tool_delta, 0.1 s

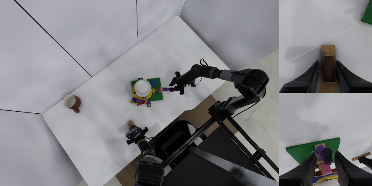R 204 941 222, -48 85 -22, 10 -20 -97, 32. L -40 992 -27, -40 72 57, 82 0 58, 28. Camera 1022, 0 98 20, 100 0 0

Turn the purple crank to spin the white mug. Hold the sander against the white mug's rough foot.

R501502504498501499501 L504503502499501499499
